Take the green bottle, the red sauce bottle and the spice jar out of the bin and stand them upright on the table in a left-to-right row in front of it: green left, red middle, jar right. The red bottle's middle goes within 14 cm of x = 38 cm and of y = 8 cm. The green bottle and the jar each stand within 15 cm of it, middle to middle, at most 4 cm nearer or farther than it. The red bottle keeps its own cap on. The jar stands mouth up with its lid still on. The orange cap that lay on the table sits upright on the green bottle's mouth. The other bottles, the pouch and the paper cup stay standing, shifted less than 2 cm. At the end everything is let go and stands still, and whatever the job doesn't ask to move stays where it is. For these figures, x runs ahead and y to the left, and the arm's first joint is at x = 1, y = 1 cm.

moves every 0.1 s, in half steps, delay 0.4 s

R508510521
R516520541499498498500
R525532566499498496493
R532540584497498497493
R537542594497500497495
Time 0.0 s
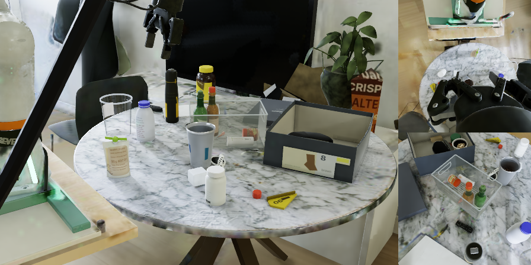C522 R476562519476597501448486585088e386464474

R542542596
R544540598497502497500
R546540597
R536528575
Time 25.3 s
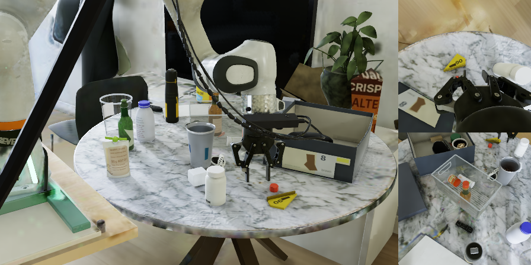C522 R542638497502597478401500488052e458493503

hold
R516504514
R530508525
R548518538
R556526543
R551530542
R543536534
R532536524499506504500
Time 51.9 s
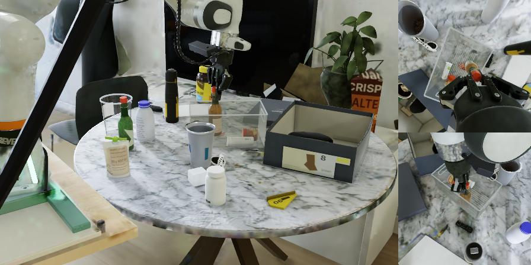C522 R517616605488599494455500589025e446502534

R491340490
R493346490
R495374491
R499400490494500502490
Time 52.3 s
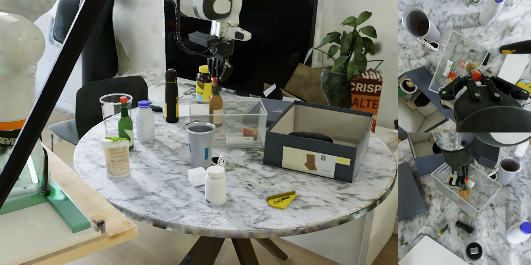C522 R517606606489599495455499589025e444498532

R502436491494502502490
R502462491492502502490
R504476491492502502490
R504480491492502502490
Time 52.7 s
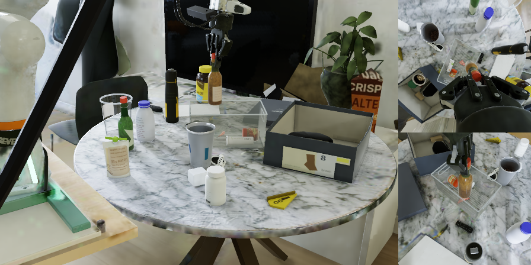C522 R516587606489599496454498589025e440491528

R504478491492502502490
R504478491492502502490
R504478493494502502490
R506478492494502502490
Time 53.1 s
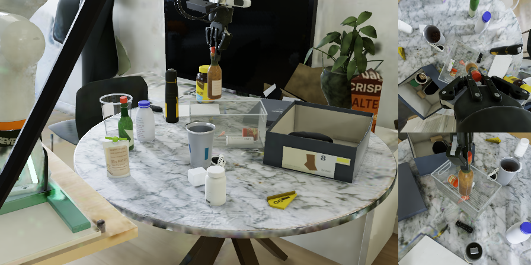C522 R516583606489599496454498589025e439489527

R506478492494502502490
R506478492494502502490
R506478492494502502490
R506478492494502502490
R504480493494502502490
R505486495
R503494497
R503502497
R503504497
R503504497
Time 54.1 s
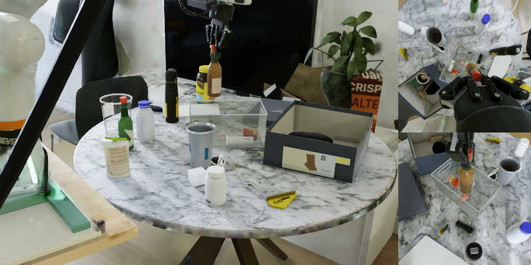C522 R516580606488599496454498589025e440489527

R504504499
R504504499
R504504499
R504504499
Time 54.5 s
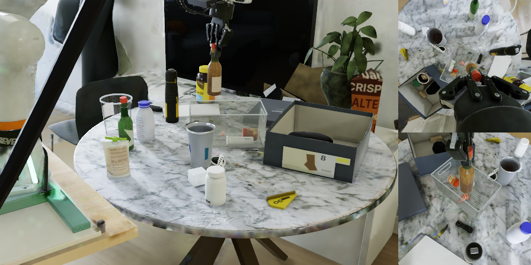C522 R516580605487599495454498589025e440489527

R504502499
R504502499
R504502499
R484502488498494499490
R462502477498486499490
R434502465498480499490
R410500455498474499490
R400494449501472498490
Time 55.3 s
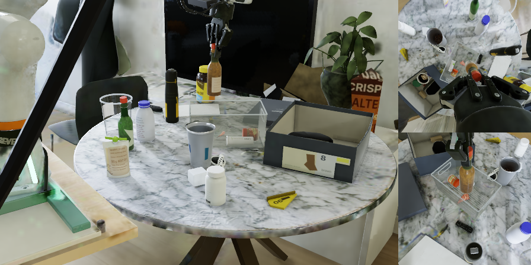C522 R516580605487599495454499589025e440489527

R394492442503472497490
R391492437503472497490
R390494433503472497490
R389496431503470495490
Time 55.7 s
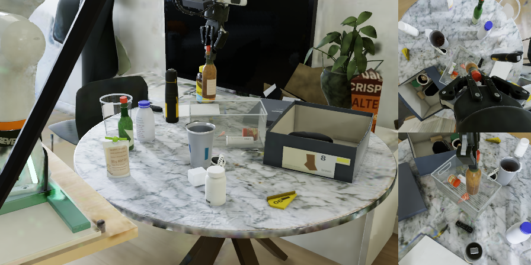C522 R510581603487599491448500586025e437486526

R389496431505466495490
R394498434505464495490
R408498439505458496490
R422500443505452496490
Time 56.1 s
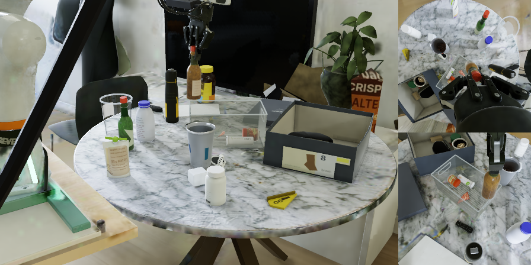C522 R497580597487599490439500579025e429478519

R432518436505450496490
R436534429505452495490
R443542431505458495490
R440548427505464495490
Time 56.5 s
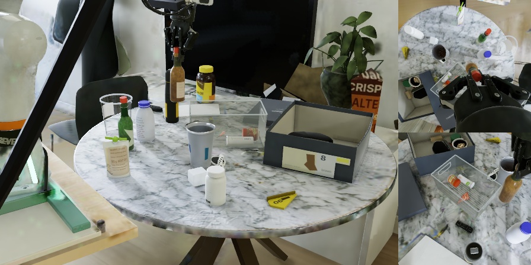C522 R485580590488599488427500568025e421471512

R440550427505468496490
R437552424507472496490
R437552422507470496490
R438552420507468494490
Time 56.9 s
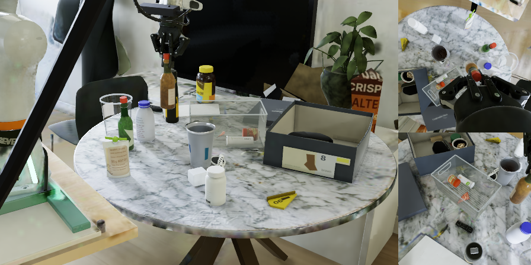C522 R477585582491599486414500552025e416468507

R438552420505466495490
R439556424505464495490
R440560427507462496490
R446558434507464496490
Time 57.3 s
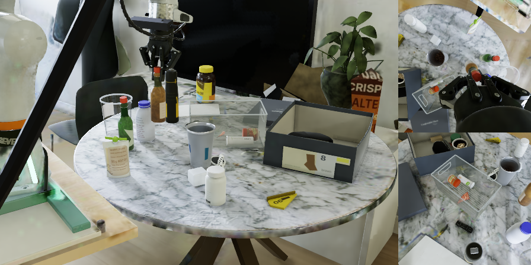C522 R471593573492599485409499541025e412466503

R459538451507472496490
R469536463505480495490
R476532474505484495490
R479534479505488495490
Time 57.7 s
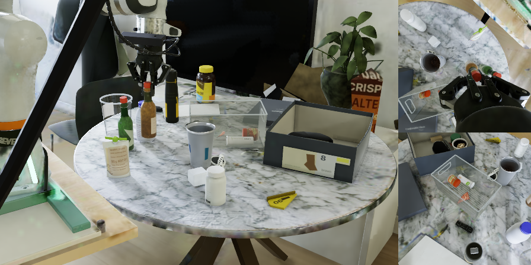C522 R464602563494599485404499526025e409465500

R480536481505488496490
R484528486505490496490
R487528491506492498490
R490526494506494498490
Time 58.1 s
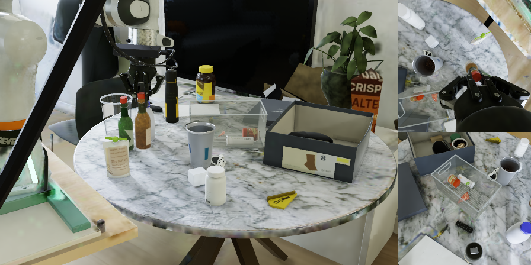C522 R460609558496599484402499519025e409465499

R492526494506494498490
R492526494503494497490
R492526494503494497490
R492526494503494497490
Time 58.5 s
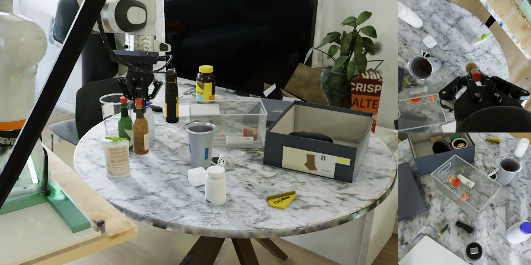C522 R459612556497599485401499517025e410465500

R492522494503496497490
R492516494
R494510493
R494506493
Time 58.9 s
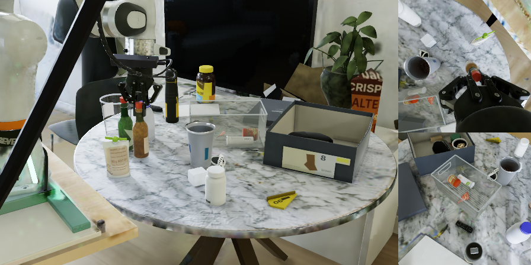C522 R459615556497599485401499516025e411466502

R495504495505498496490
R495504495505498496490
R494504493
R494504493
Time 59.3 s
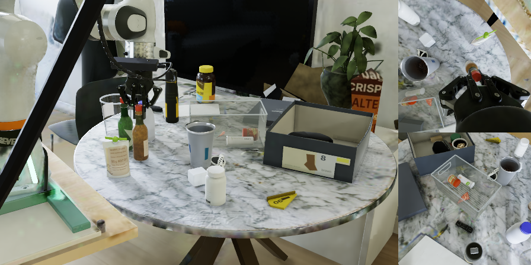C522 R458617556497599485401499515025e412466503

R494504493
R494504493
R494504493
R494504493
R493504491
R493500491
R496498495
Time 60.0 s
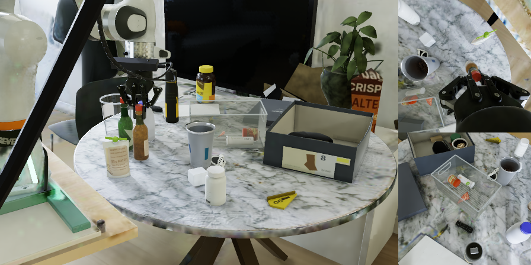C522 R459617556497599485401499515025e412466503

R498496494
R498496494
R498496494
R498496494
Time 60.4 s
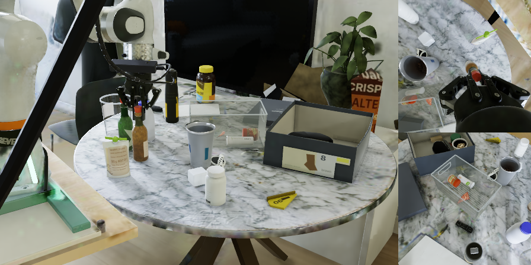C522 R458618556498599487401500515025e412466503

R498496494
R499496496
R499496496
hold
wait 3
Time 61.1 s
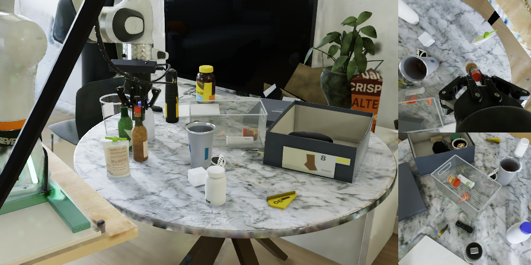C522 R458618555498599487401500515025e412466503

hold
hold
hold
hold
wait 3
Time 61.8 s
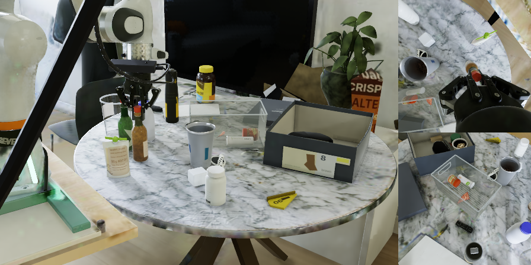C522 R458617555498599487401500515025e412466502

R498502501498498501528
R498502501498500501528
R500500500498500501528
R499502498499500502518
R499502498499500502508
R499504498
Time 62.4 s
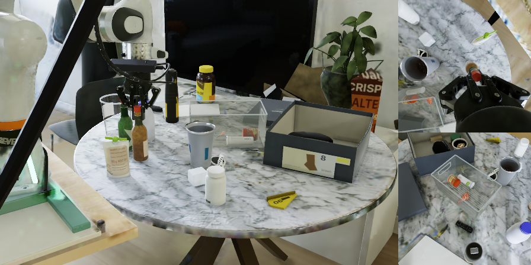C522 R458617555499599487401500514029e411466502

R498504499
R498504499
R498504499
R498504499
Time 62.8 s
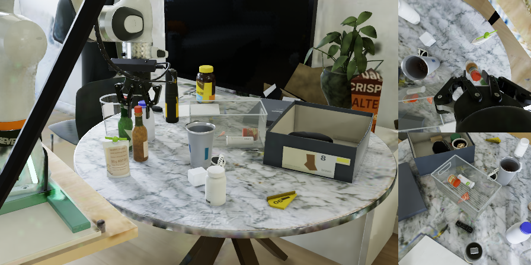C522 R458617556499599487401501514052e411466502

R498504499
R498504499
R498480499
R498456501
R505416505
R511380511
R538398525505516496500
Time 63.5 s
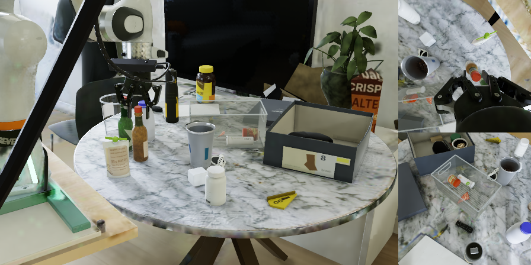C522 R458617555499599487401500514052e411466502

R560428535506532492500
R551466527505530495500
R561500531503536495500
R569518537501540496500
